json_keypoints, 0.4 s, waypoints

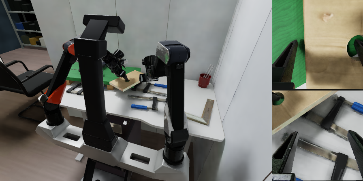R 372 -90 150, 69 41 -59, 51 -86 0, 71. L 436 103 92, 50 -22 -84, -40 -92 0, 83. Camera -427 -311 610, 79 28 -55, 34 -94 -1
{"right": {"points": [289.1, -139.2, 221.5, 349.0, -51.0, 150.2, 395.4, -129.2, 150.4]}, "left": {"points": [376.3, 129.1, 192.6, 415.7, 56.0, 91.9, 456.7, 150.5, 92.0]}}

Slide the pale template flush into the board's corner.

{"right": {"points": [289.0, -139.2, 221.4, 349.3, -51.3, 150.2, 395.1, -128.9, 150.3]}, "left": {"points": [376.1, 128.1, 189.4, 427.4, 82.4, 88.8, 444.3, 120.9, 88.7]}}
